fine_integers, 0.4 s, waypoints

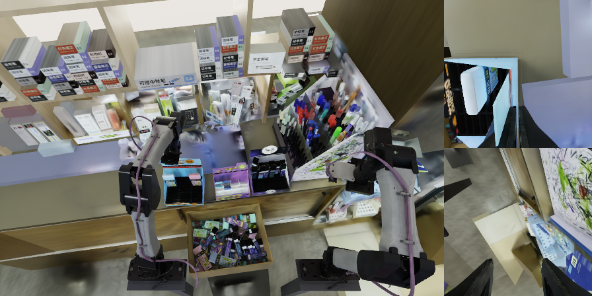R 222 -351 283, 21 -4 -98, 95 -24 21, 40. L 386 284 153, 1 21 -98, 100 2 1, 2. Camera -133 43 1016, 56 3 -83, 0 -100 -3
22225,-35126,28333,23525,18262,2132,4029,38605,28383,15339,-20889,-21344,-2387,189

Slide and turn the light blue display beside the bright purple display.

22225,-35126,28333,23508,18251,2139,3998,37986,26376,14963,-19531,-22313,-1872,0
